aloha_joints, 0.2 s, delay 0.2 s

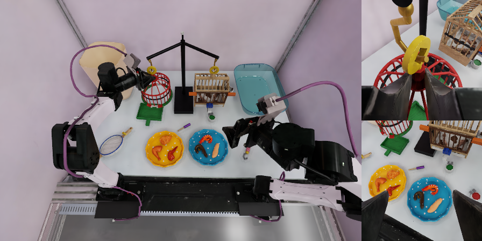R joints 71 43 70 -52 41 24, 155 -153 359, 84 45 -29, 42 -89 -15, 86. L joints -2 94 66 19 48 6, 453 163 276, 63 -77 -8, -77 -63 0, 16. Camera -123 9 849, 51 3 -86, 1 -100 -3
[-0.040, 1.640, 1.147, 0.326, 0.838, 0.110, 0.18, 1.232, 0.743, 1.229, -0.903, 0.714, 0.426, 1.00]

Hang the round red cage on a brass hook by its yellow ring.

[-0.032, 1.672, 1.175, 0.326, 0.854, 0.119, 0.00, 1.232, 0.743, 1.229, -0.903, 0.714, 0.426, 1.00]
